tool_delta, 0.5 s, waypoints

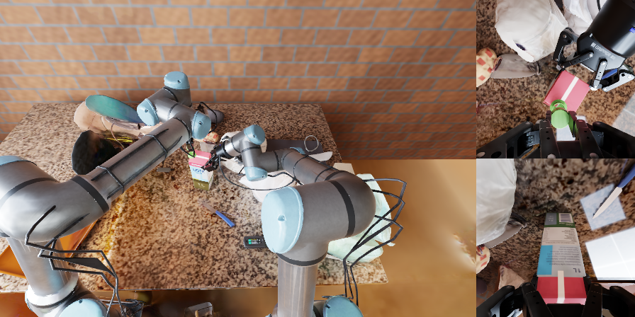R -128 818 663, -66 73 17, -25 1 -97, 64. L -188 734 679, 0 100 0, 28 0 -96, 30. Camera 998, 1 77 64, 100 -2 0

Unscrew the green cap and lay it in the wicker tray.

R500500500500500500466 L321462548500500468470
